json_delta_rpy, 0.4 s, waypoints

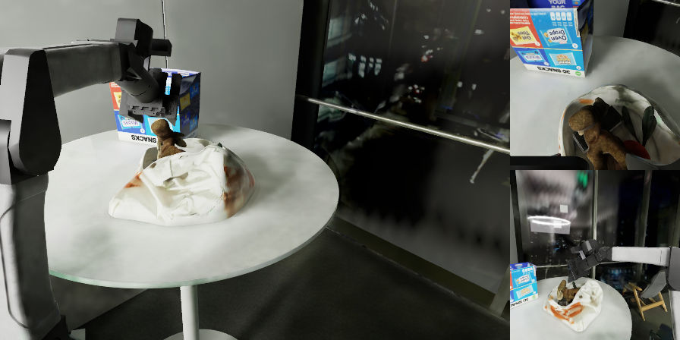R 481 149 194, 81 28 -51, 32 -95 -2, 74. Camera -141 -349 442, 84 34 -43, 39 -92 5

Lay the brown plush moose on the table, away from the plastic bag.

{"arm": {"position": {"x": 12.3, "y": 17.1, "z": -14.9}, "rotation": {"roll": -1.1, "pitch": 0.8, "yaw": 3.0}}}
